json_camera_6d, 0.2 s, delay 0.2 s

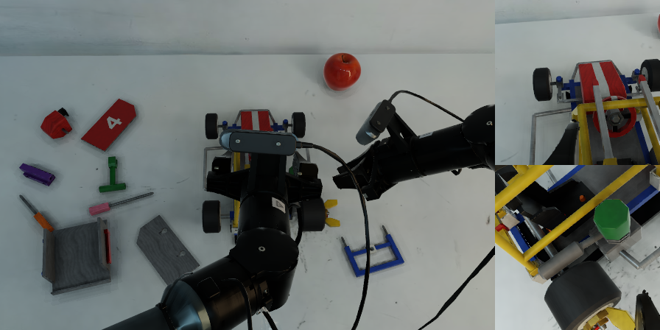R 156 18 652, -67 25 70, 50 -54 67, 17. L 24 -10 577, 3 -49 87, 100 7 0, 84. Camera 684, 0 -53 -85
{"right": {"position": [0.156, 0.018, 0.652], "rotation": [-0.544, -0.805, -0.237, 0.505, -0.540, 0.674], "gripper": 0.017}, "left": {"position": [0.024, -0.010, 0.577], "rotation": [0.061, -0.870, -0.490, 0.998, 0.070, 0.001], "gripper": 0.084}}

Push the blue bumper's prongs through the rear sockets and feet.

{"right": {"position": [0.175, 0.044, 0.650], "rotation": [-0.540, -0.839, -0.068, 0.648, -0.466, 0.602], "gripper": 0.035}, "left": {"position": [-0.002, -0.046, 0.566], "rotation": [0.263, -0.778, -0.571, 0.918, 0.384, -0.101], "gripper": 0.084}}
